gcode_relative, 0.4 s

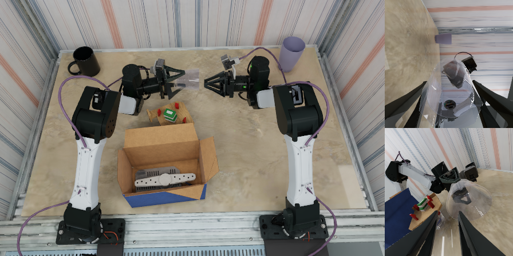R 466 -62 131, 4 100 -2, 86 -5 -50, 33. L 501 26 112, 22 -98 -1, 1 -1 100, 71. Camera -169 -2 936, 50 0 -87, -2 -100 -1

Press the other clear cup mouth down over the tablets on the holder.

T1 G91 G1 X-0.2 Y-0.2 Z0.4 A0.1 B-0.1 C0.2 S34.1
T2 G91 G1 X-2.1 Y6.4 Z0.3 A0.0 B-0.1 C-0.2 S50.4
